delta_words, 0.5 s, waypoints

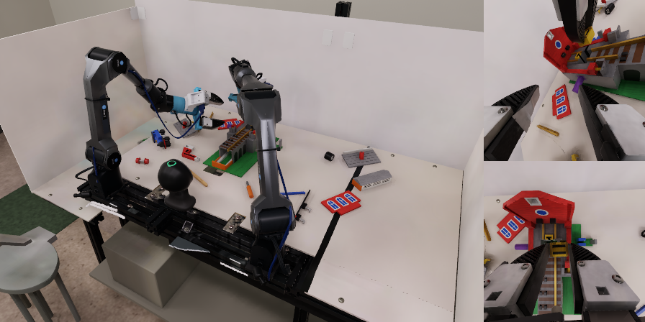R 49 584 1112, 21 88 42, 88 2 -48, 33. L -84 591 1176, 86 36 36, 5 64 -77, 69. Camera 840, 0 57 82, 100 0 0

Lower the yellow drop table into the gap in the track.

R left 15 down 8 away 16 cw 2 tipright 1 close 33 L right 0 tipaway 0 open 1
